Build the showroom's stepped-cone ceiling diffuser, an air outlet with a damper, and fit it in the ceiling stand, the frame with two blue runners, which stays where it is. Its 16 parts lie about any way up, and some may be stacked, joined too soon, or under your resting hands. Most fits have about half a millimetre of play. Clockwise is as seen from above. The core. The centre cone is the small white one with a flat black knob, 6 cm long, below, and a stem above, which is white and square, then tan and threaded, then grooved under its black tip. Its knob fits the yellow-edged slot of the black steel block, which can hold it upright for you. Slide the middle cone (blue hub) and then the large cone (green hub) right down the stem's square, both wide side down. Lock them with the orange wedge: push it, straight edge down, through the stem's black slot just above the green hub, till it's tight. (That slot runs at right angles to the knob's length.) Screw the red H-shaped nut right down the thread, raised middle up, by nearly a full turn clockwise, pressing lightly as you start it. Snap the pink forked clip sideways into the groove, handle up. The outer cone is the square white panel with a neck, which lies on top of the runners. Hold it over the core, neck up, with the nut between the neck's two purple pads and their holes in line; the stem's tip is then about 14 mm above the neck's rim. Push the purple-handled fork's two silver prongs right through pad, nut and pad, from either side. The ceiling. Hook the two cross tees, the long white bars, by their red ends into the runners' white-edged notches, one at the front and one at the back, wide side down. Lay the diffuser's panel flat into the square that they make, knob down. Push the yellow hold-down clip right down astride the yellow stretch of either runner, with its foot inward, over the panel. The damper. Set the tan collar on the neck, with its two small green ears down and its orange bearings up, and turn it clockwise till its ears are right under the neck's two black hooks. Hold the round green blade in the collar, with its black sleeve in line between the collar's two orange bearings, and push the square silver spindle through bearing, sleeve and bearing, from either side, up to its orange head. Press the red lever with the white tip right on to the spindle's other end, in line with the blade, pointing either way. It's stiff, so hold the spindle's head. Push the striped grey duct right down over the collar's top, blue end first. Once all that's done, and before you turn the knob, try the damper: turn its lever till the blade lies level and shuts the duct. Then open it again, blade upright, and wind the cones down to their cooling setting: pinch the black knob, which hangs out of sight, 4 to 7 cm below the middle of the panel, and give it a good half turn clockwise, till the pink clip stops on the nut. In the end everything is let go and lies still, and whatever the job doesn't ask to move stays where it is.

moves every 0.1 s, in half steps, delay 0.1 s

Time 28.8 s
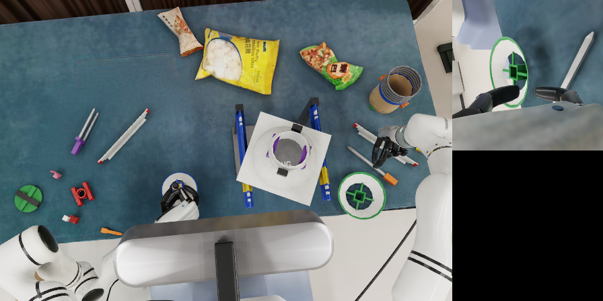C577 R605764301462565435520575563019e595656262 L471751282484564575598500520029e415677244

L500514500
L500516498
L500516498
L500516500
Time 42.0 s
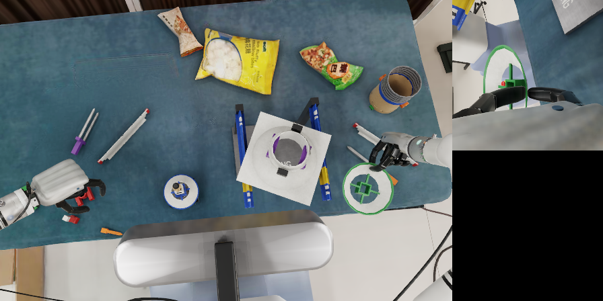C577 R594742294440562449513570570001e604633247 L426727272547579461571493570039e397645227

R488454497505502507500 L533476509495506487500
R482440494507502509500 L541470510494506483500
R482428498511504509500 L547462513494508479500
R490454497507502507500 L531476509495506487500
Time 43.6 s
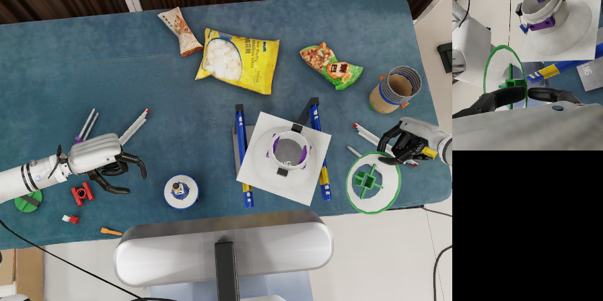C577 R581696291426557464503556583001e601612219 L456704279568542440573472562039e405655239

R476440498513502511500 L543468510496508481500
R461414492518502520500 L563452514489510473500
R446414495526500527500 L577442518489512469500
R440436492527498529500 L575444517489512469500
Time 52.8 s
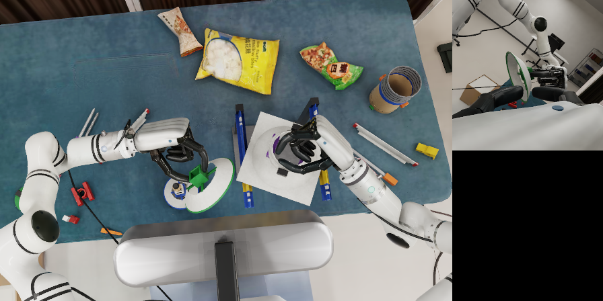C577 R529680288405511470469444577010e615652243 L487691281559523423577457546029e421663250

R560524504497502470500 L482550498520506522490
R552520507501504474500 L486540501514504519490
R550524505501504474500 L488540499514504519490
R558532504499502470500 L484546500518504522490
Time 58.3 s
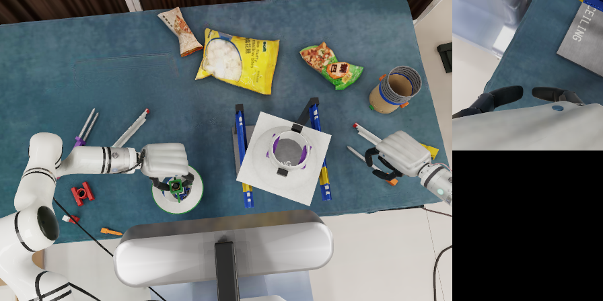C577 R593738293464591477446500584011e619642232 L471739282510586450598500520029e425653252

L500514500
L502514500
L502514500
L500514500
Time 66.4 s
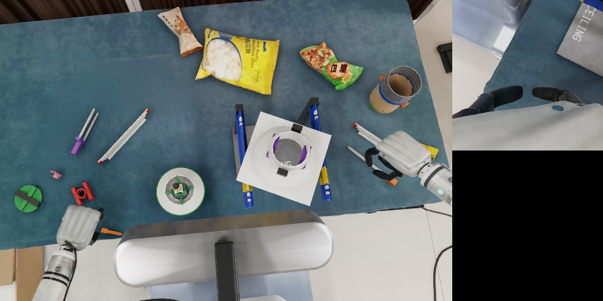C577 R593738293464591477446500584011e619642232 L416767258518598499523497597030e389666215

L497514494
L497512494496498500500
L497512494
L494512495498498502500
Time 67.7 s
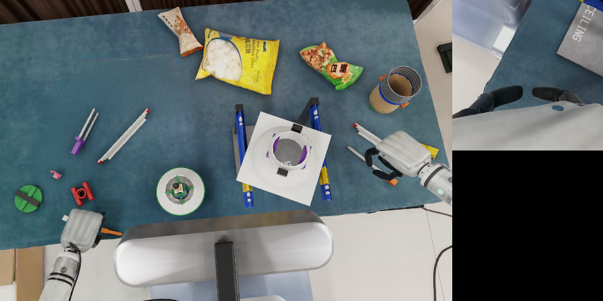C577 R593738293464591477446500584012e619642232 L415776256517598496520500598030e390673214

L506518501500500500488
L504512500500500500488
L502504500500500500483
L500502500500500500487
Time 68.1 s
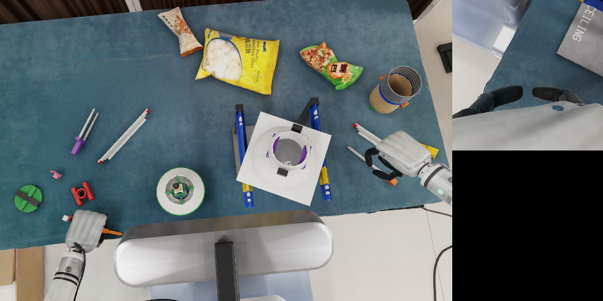C577 R593738293464591477446500584012e619642232 L416779256517598496520500598012e391676214

L500500500500500500494
L500500500500500500494
L500500500500500500494
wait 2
L500480500
L500460500
L498448504
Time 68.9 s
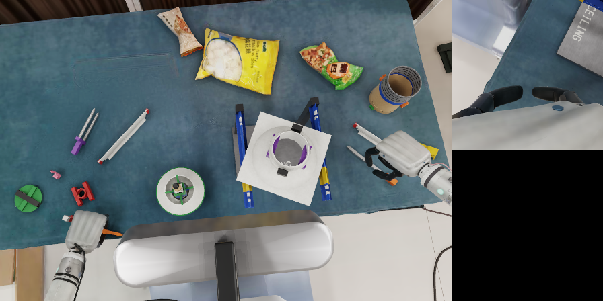C577 R593738293464591477446500584012e619642232 L417774255518598496520500598012e390673214

L498448504
L498468502
L496488502
hold
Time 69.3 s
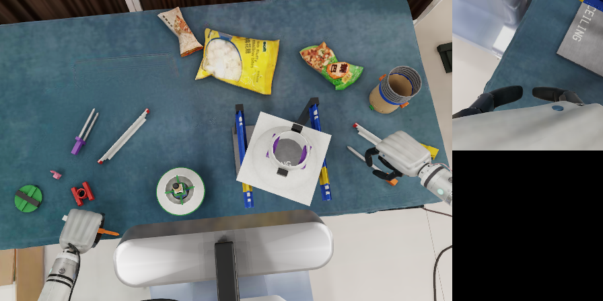C577 R593738293464591477446500584012e619642232 L416769255517598496520500598012e389666215

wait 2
L524466526504514498494
L547432551511528495494
L556416566513534493494
L552420561511534495494
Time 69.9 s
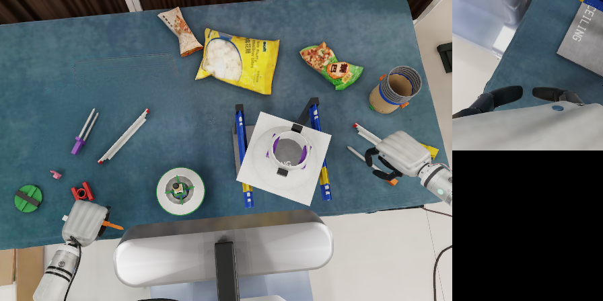C577 R593738293464591477446500584012e619642232 L424759263521598498535494594012e391659219

L552420561513534495494
L552418561513534495494
L552420563512534497494
L554420566514534497494
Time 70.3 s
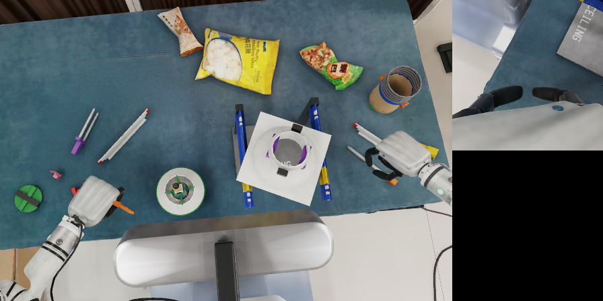C577 R593738293464591477446500584012e619642232 L435743275526597500555485582012e396647225

L553440557510534499494
L549460551508534501494
L538476538506526503494
L545494537502528504494
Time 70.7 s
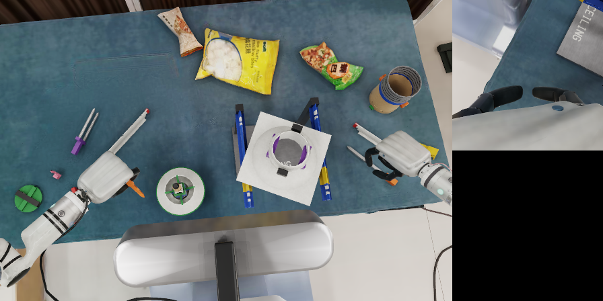C577 R593738293464591477446500584012e619642232 L445733286527596500571480567012e402641232

L555510538497536506494
L559524538499540510494
L557538534497538512494
L536530518497524508494
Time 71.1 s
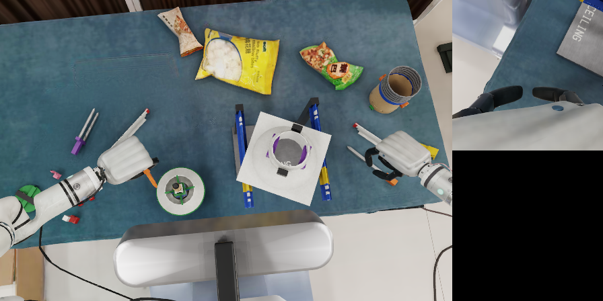C577 R593738293464591477446500584012e619642232 L455737293521597491586486548012e409644240

L533532513497520508494
L533538513495522510494
L537538516497524510494
L522522506497514506494
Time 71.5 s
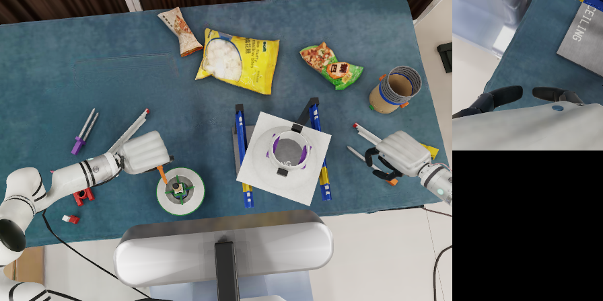C577 R593738293464591477446500584012e619642232 L462744297512598486594493535012e416651247

L518518504498512504494
L518520506498512504494
L520520506500512504494
L516518504498510504494
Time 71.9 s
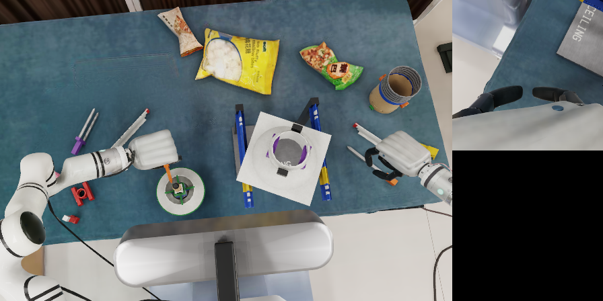C577 R593738293464591477446500584012e619642232 L464747298508598484596496528012e420655250

L514514503498508504494
L514512501500508502494
L512510501500508502494
L510512501498506502494
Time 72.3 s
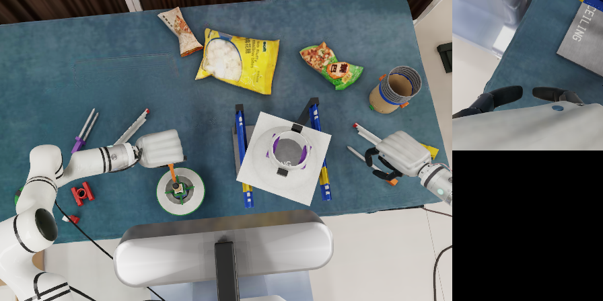C577 R593738293464591477446500584012e619642232 L466749299506598483597498524012e423658251

L512510503498506502494
L508508501
L506502499
hold
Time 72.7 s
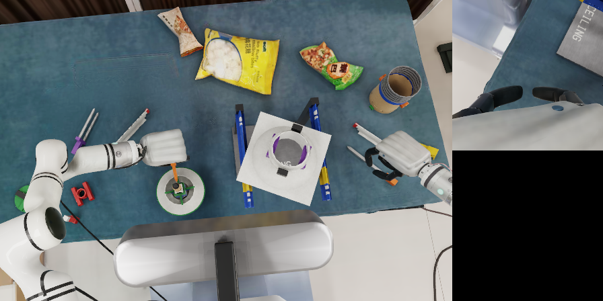C577 R593738293464591477446500584012e619642232 L467751299504598482598499521012e424660252

hold
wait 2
L500500496
L501502492
L501500490
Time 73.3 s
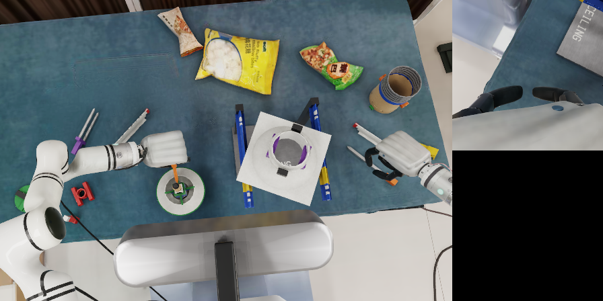C577 R593738293464591477446500584012e619642232 L467751298504598482598500521012e424659252

L503498490
L505498490
L505498488
L503498492
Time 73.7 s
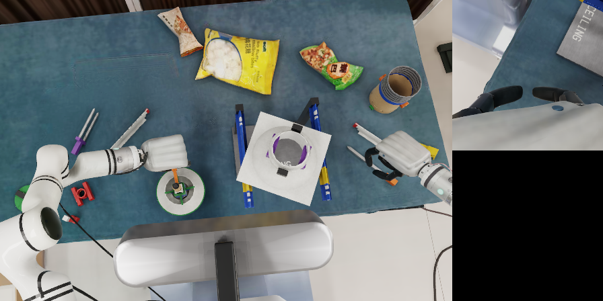C577 R593738293464591477446500584012e619642232 L468751295504598482598500521012e424658252

L503498492
L503500488
L503500486
L503500490
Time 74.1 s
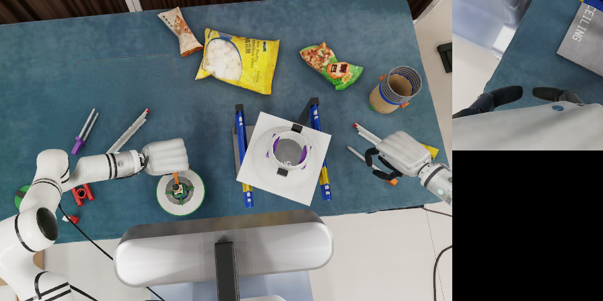C577 R593738293464591477446500584012e619642232 L469751293504598482598499521012e423656251

L503500490
L503500490
L503500490
L503500490
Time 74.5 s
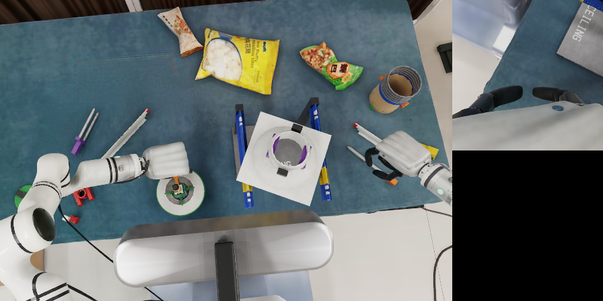C577 R593738293464591477446500584012e619642232 L469751291504598482598499521011e422654251

L503500494
L503500494
L503500490
L503500488
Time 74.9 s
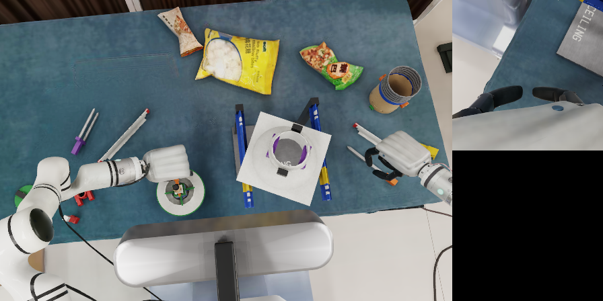C577 R593738293464591477446500584012e619642232 L469751289504598482598499521011e422654251

L503500490
L501500492
L501500492
L500500496
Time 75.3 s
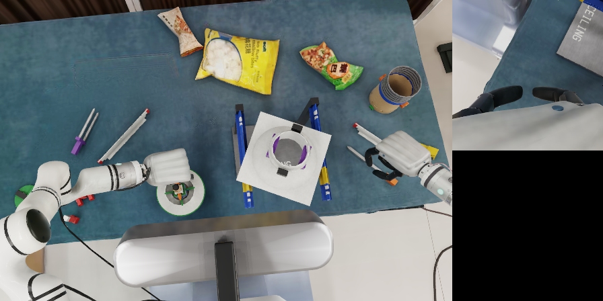C577 R593738293464591477446500584012e619642232 L470751287504598482598499521011e421653250

hold
hold
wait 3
L502500498498500500514
L502500498498500500505
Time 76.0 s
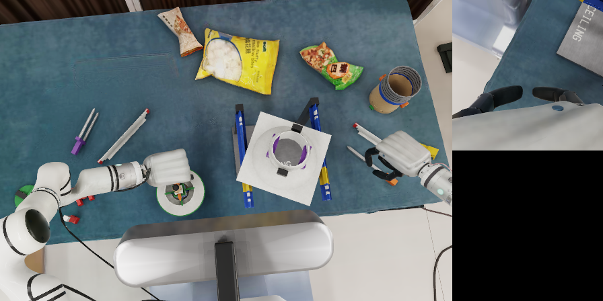C577 R593738293464591477446500584012e619642232 L470751287504598482598500522012e421652250

hold
hold
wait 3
L500498500500500500517
L500496500500500500517
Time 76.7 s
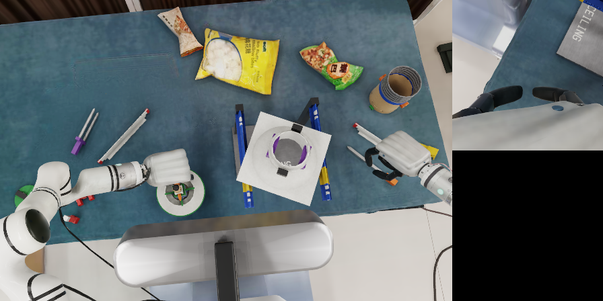C577 R593738293464591477446500584012e619642232 L470751287504598481598500521015e421651250

L498480504502500500510
L495464510
L495472512
L495490508
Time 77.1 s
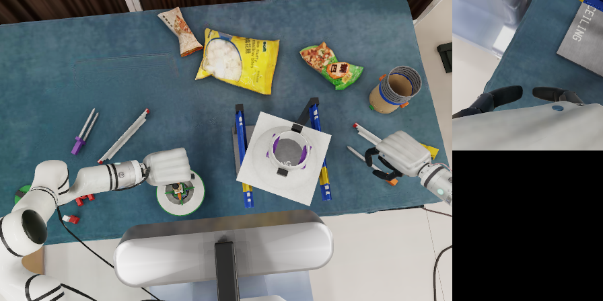C577 R593738293464591477446500584012e619642232 L470746287505598482598499521021e422649250

L496500504
L496500504
L496500504
L496500504
L496500504
L496500504
L496500502
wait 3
L501482510514496497537
L502464518531490493537
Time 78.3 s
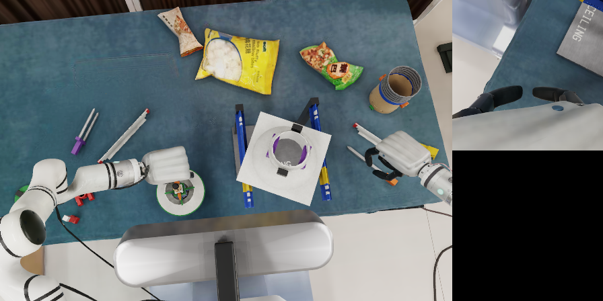C577 R593738293464591477446500584012e619642232 L470745288504599487598498521038e420647248

L504452522533484489519
L502454524531484491505
L507452533533482491500
L510450537531478491500
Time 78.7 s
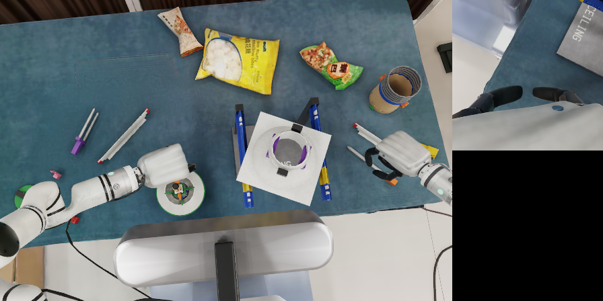C577 R593738293464591477446500584012e619642232 L471736294510598515595486528054e413644244

L515448550525472490500
L520448560521468492500
L524458561511468493500
L527468557503470494500
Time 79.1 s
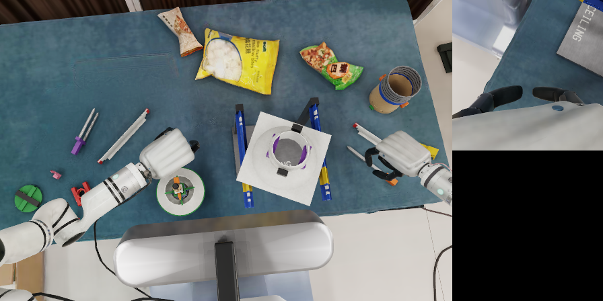C577 R593738293464591477446500584012e619642232 L474726306509594533586476544054e411644242

L527474553500476496500
L531476553497476494500
L530476559494474495500
L533476553494476495500
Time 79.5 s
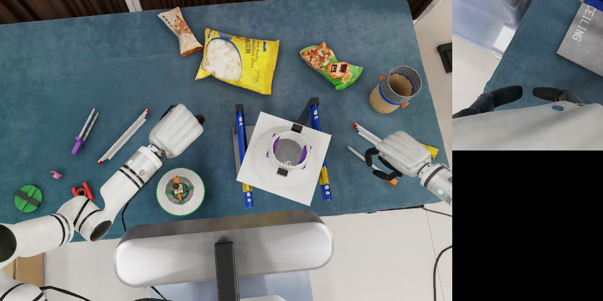C577 R593738293464591477446500584012e619642232 L479720318504594533576475560054e418642246

L533476555494474495500
L532478559494472497500
L531480549494478497500
L530486541492474499500
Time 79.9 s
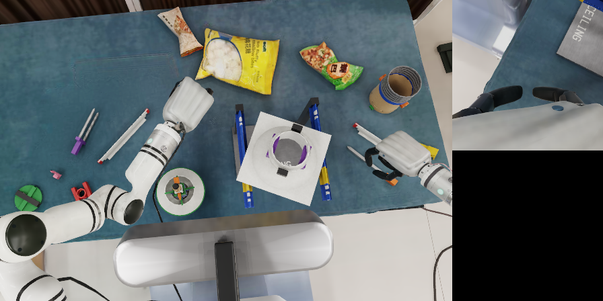C577 R593738293464591477446500584012e619642232 L484716330500595530563477574054e431638250

L526490541492466503500
L524498518489464507500
L517510496489466511500
L505526468488468515500
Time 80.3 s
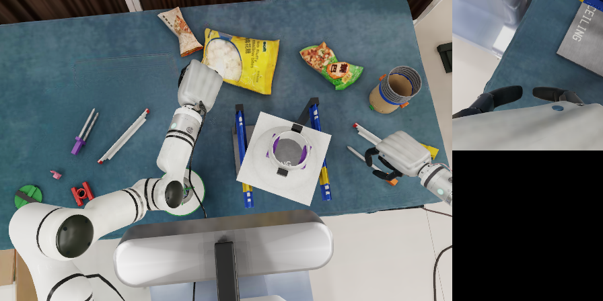C577 R593738293464591477446500584012e619642232 L486715334487597522543486589054e449634251

L499534450486470519500
L492540439486474519500
L492538439488478517500
L487534446490482515500
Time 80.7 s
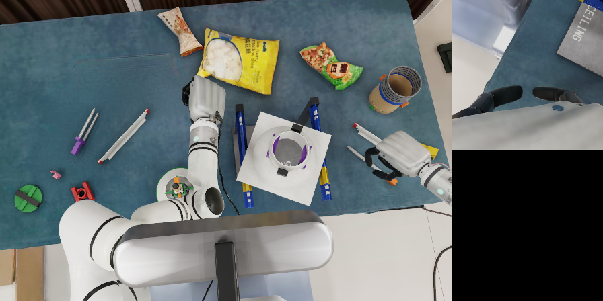C577 R593738293464591477446500584012e619642232 L484722323471595509526499597055e465634249

L489534447490482515500
L488536443490482517500
L493536445490484515500e536530498
L489536445488482515500e534536497
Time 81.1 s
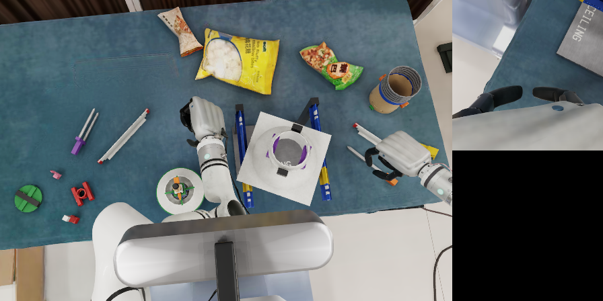C577 R593738293464591477446500584012e619642232 L481729313459591499514508599055e474639248

L486538440488480517500
L490536443490482515500
L490536443490482515500
L487536444490482517500
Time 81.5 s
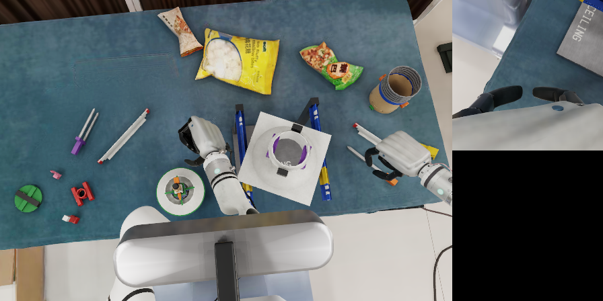C577 R593738293464591477446500584012e619642232 L478735302450586486499515599055e481646246

L489536447490484515500
L495522465493490507500
L495516471495492508500
L493516473495492508500
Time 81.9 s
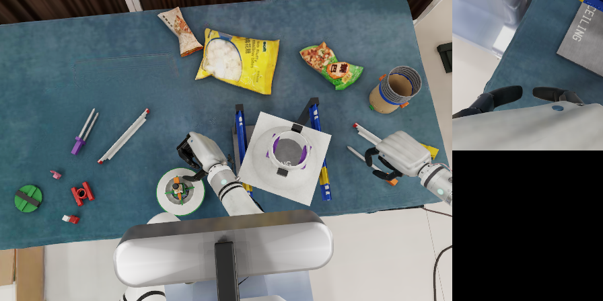C577 R593738293464591477446500584012e619642232 L476740294445580477489520597055e486652244

L495520471493492507500
L496514478495492506500
L498512482497494506500
L498510484497496506500
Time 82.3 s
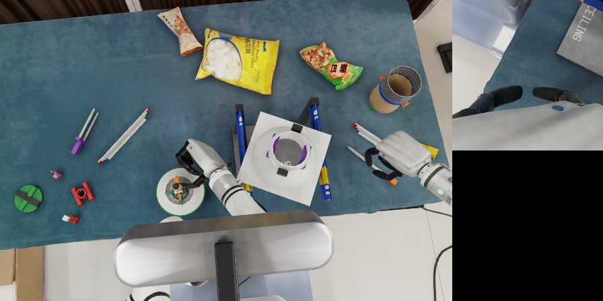C577 R593738293464591477446500584012e619642232 L475743290443577472483522596055e488657243

L498510484498496504500
L497508486498496502500
L497508486498496504500
L499508488
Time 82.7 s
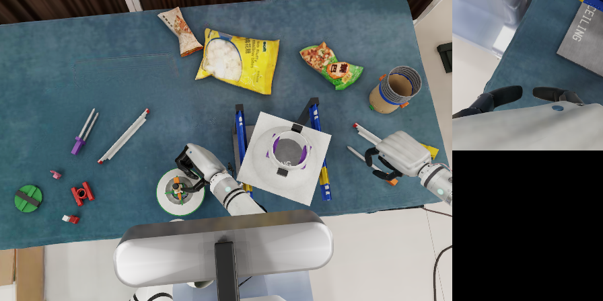C577 R593738293464591477446500584012e619642232 L474744287442575469480523595055e489659242

L501506490
L500502496
hold
hold
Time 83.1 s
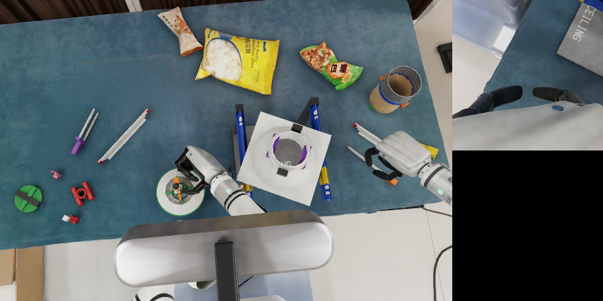C577 R593738293464591477446500584012e619642232 L474745286441575469479523595055e490660242

L494508495
L491512493
L489514493
L491514493
L491514493
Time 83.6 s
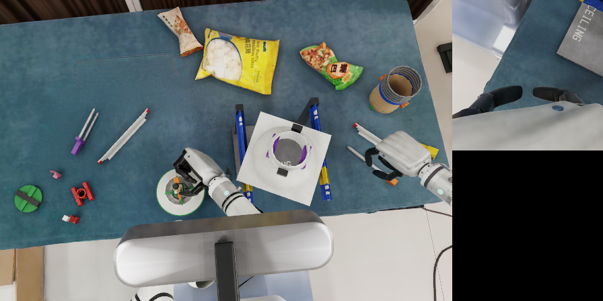C577 R593738293464591477446500584012e619642232 L473747285441575469479523595055e490661242

L490512495
L492510495
L494508497498498500486
L496506498498498500486
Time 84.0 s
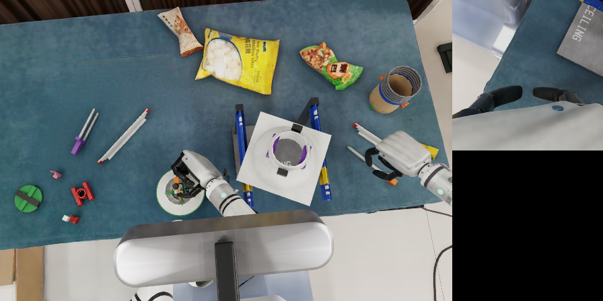C577 R593738293464591477446500584012e619642232 L471749285441575468479524595054e489662243

L498504498500500500460
L498502498500500500460
L500502500500500500469
L500502500498500500469
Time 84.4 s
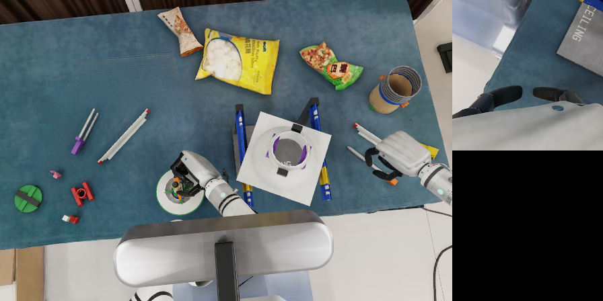C577 R593738293464591477446500584013e619642232 L471749284442575468478523595037e489662243

L500502500498500500469
hold
hold
hold
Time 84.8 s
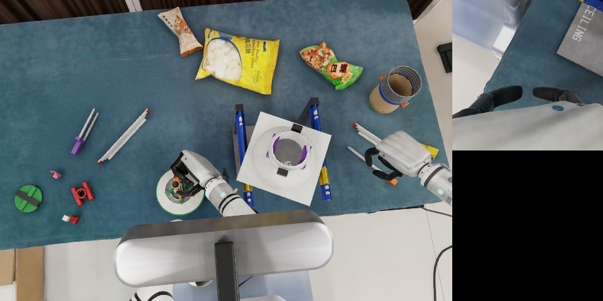C577 R593738293464591477446500584013e619642232 L471749285441574468478524595037e489662243

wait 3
L500502498500500500530
L500502498500500500530
L500502498500500500518
L500500500500500500507
hold
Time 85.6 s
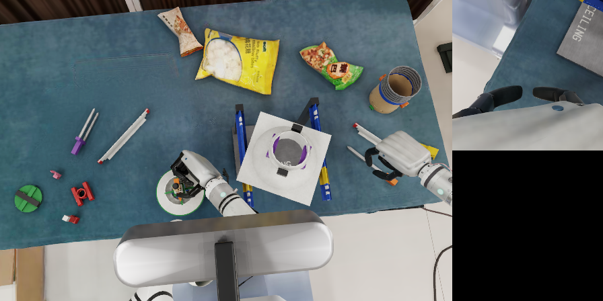C577 R593738293464591477446500584013e619642232 L471749284441574468479524595054e489662243

hold
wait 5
L513472507502498500500
L526444517
L520410522509496495500
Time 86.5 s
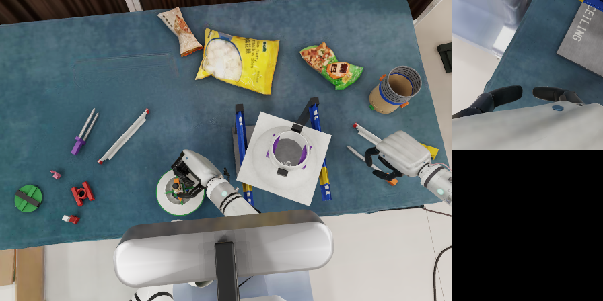C577 R593738293464591477446500584013e619642232 L473744286441574467478524594055e488657243

L503392514513492491500
L483382512515490489500
L477384512515490485500
L445406507512490477500e402400518
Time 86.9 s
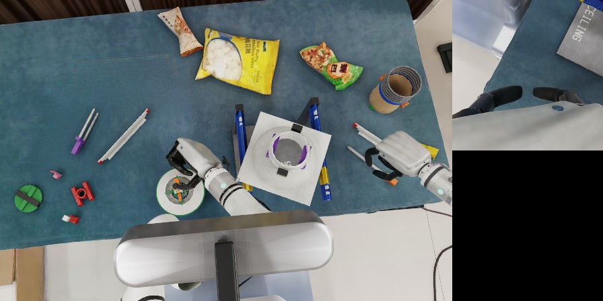C577 R593738293464591477446500584013e619642232 L470721288451583471474517595055e477639244

L419426502511490469500e364400519
L408456499507492471486
L420480500507496475486
L426494495504496476500
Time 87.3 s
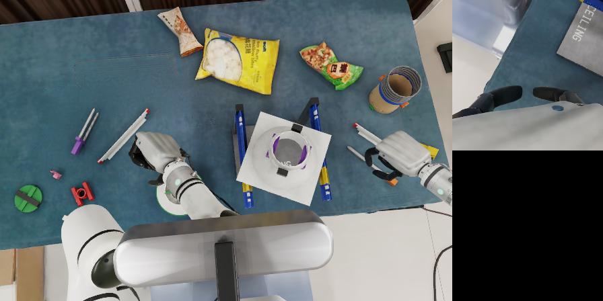C577 R593738293464591477446500584013e619642232 L455714287468591474473518595047e459625245

L454494497502498484500
L452498497504498484500
L442504496504498478500
L420504492502494478500
